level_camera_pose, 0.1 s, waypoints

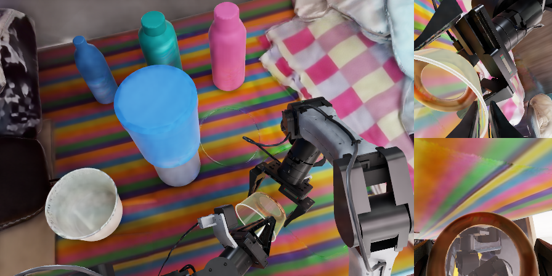R 82 801 253, -46 72 -52, 74 -1 -67, 96. L 70 747 203, 66 17 74, 48 -85 -23, 12. Camera 880, -6 88 47, 100 7 0
R521700313454572448574499433096 L517687301566517574548415477012

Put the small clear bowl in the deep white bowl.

R520700313454572448575499433091 L517686301566516574547415477000
